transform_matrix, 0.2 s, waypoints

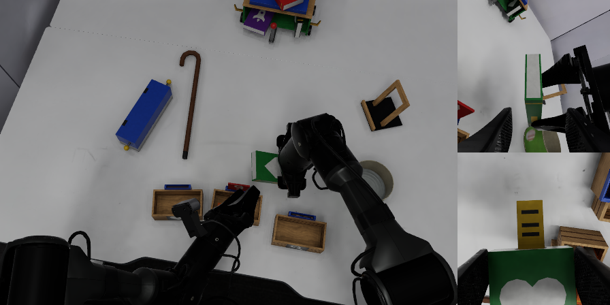R 346 -98 138, 9 11 -99, -98 -16 -10, 60. L 264 -26 173, 91 -37 -20, -2 -52 85, 42. Camera 30 -37 944, 38 7 -92, 19 -98 0
right matrix: 0.167 -0.982 0.086 0.346 -0.981 -0.157 0.111 -0.098 -0.095 -0.103 -0.990 0.138; gripper: 0.060
left matrix: 0.424 -0.025 0.905 0.264 0.766 -0.523 -0.373 -0.026 0.483 0.852 -0.203 0.173; gripper: 0.042

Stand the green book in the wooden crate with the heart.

right matrix: 0.179 -0.977 0.120 0.348 -0.979 -0.165 0.122 -0.094 -0.099 -0.139 -0.985 0.150; gripper: 0.019
